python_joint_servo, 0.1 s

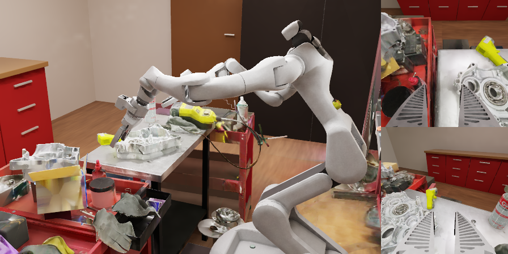R joints -35 -32 -3 -122 45 -69 -4, 671 -175 185, 80 32 -50, 37 -93 0, 48. L joints -28 48 81 -82 -122 44 50, 717 220 113, 54 -1 -84, -1 -100 0, 79. Camera -211 1664 797, 35 -87 -34, -93 -37 0
right.servo_j([-0.606, -0.565, -0.045, -2.126, 0.792, -1.206, -0.067])
right.gripper.move(0.048)
left.servo_j([-0.490, 0.833, 1.409, -1.439, -2.133, 0.766, 0.873])
left.gripper.move(0.079)

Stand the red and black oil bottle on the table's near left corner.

right.gripper.move(0.049)
left.servo_j([-0.458, 0.910, 1.399, -1.491, -2.123, 0.705, 0.886])
left.gripper.move(0.081)
